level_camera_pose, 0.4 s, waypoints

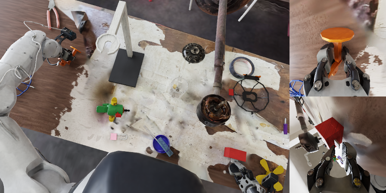R 412 800 -93, -18 58 79, -17 78 -61, 17. L -409 811 460, 6 95 31, 87 10 -48, 19. Camera 833, 0 96 27, 100 0 0
R603700227482558579483578439017 L398703365506595531587510452019

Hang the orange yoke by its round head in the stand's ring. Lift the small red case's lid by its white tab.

R605691235475573564479560423016 L398703365506595531587510452000
